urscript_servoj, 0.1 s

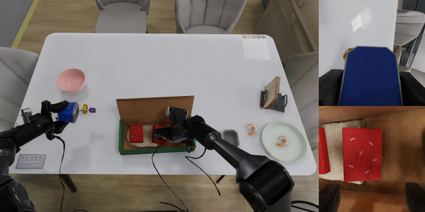R joints 34 100 -66 14 39 27, 314 -46 76, 19 32 -93, -2 -95 -33, 67. L joints 33 92 -51 -79 56 19, 380 328 174, 73 -49 -48, 47 -15 87, 53. Camera -3 -5 896, 49 -1 -87, -1 -100 1
servoj([0.5957, 1.7527, -1.1603, 0.2399, 0.6880, 0.4709]) # right
rq_move(51) # right
servoj([0.5781, 1.6091, -0.8852, -1.3718, 0.9847, 0.3279]) # left
rq_move(92) # left

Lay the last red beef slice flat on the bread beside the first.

servoj([0.5790, 1.7534, -1.1440, 0.3511, 0.6126, 0.4123]) # right
rq_move(50) # right
rq_move(113) # left
